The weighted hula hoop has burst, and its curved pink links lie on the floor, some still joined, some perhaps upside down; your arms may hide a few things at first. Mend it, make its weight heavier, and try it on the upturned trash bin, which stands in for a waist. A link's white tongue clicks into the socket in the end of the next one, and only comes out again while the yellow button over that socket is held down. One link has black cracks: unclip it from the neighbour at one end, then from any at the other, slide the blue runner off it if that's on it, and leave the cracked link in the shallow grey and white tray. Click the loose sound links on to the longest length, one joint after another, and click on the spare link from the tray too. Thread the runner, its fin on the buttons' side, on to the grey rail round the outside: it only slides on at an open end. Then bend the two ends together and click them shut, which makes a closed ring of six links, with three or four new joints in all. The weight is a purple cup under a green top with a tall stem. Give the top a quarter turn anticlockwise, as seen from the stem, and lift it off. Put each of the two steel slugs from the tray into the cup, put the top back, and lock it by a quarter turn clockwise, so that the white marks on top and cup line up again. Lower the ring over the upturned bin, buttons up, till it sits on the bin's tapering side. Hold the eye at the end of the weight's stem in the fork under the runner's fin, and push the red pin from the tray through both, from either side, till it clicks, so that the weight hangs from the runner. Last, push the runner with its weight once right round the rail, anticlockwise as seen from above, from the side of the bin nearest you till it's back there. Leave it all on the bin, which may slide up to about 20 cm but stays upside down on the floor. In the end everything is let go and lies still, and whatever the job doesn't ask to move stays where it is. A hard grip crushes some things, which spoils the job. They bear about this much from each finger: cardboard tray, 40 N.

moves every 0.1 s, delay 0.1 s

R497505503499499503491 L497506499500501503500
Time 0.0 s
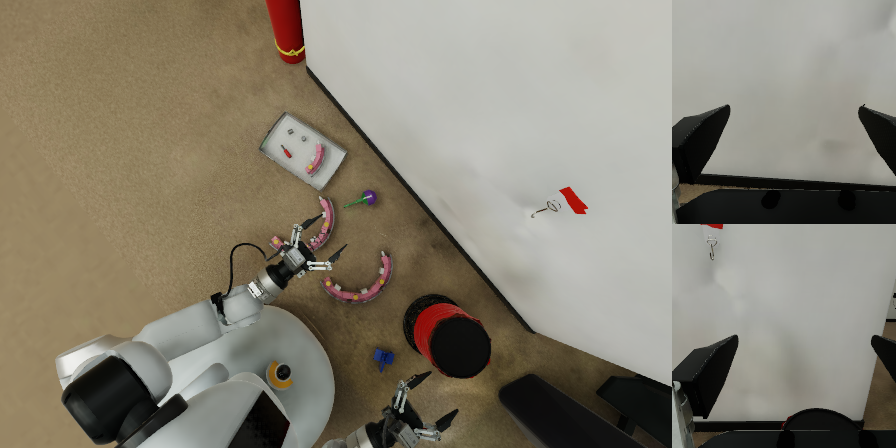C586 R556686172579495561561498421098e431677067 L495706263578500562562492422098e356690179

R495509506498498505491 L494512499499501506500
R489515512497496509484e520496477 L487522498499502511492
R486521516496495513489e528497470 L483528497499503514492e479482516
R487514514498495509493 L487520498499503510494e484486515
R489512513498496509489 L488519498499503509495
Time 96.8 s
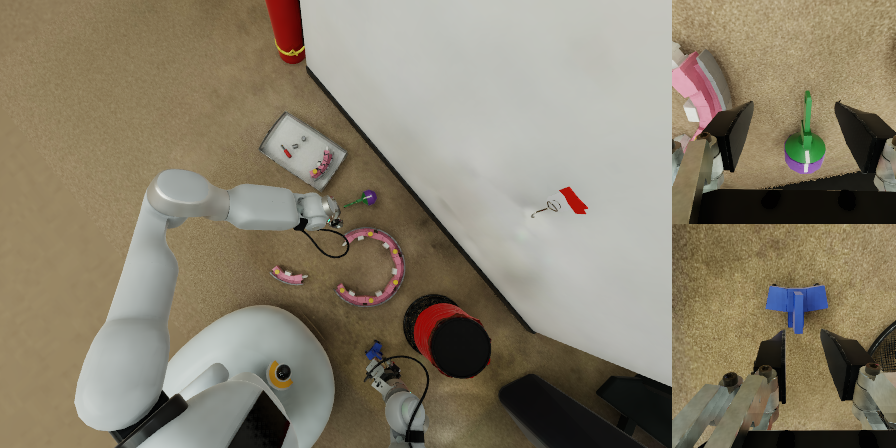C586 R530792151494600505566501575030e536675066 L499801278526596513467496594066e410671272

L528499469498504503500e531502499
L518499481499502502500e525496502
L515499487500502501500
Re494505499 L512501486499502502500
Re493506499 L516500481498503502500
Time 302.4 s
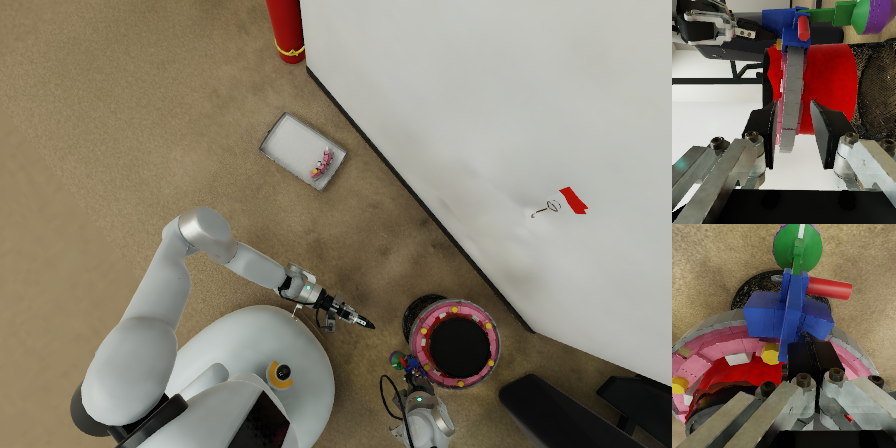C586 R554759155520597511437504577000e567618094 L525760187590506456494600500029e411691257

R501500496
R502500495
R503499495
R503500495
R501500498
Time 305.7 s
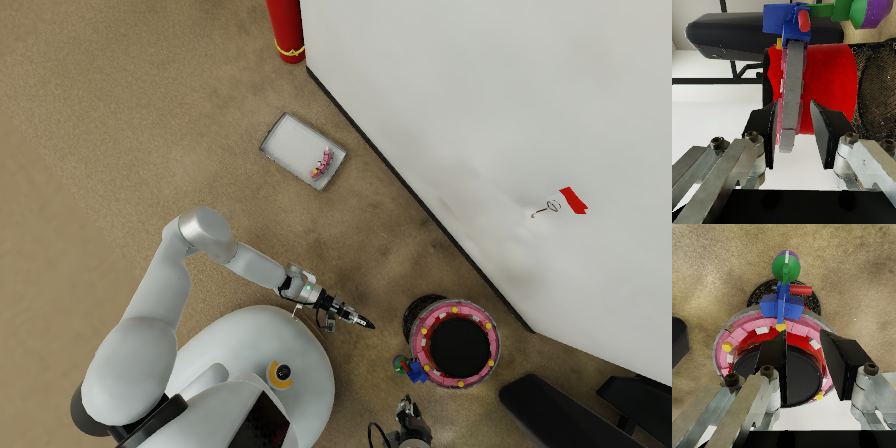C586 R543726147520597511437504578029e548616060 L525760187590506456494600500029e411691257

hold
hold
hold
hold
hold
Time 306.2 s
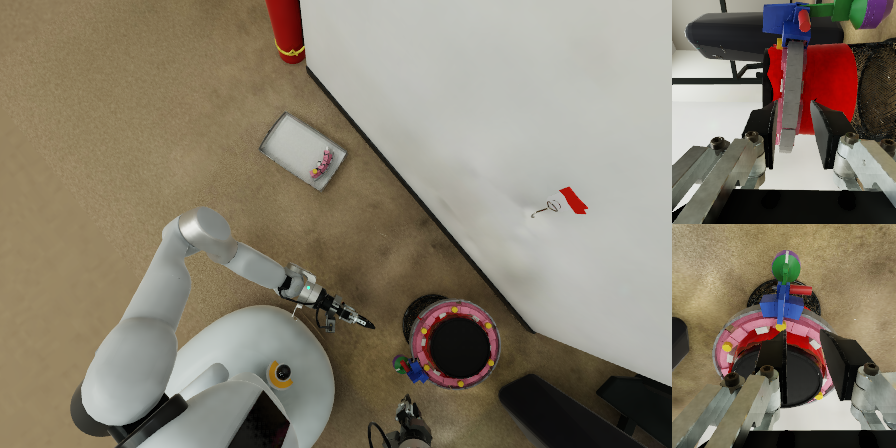C586 R542726147520597511437504578029e548616060 L525760187590506456494600500029e411691257

done
